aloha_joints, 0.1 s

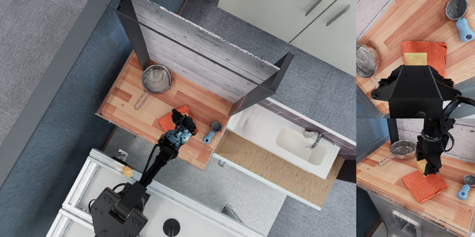R joints -8 4 34 17 42 16, 292 -10 70, 15 18 -97, -57 -79 -23, 36. Camera 236 -42 902, 8 5 -100, 49 -87 0
[-0.148, 0.076, 0.591, 0.295, 0.727, 0.283, 0.72]

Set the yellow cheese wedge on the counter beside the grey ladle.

[-0.137, 0.034, 0.681, 0.301, 0.522, 0.234, 0.50]
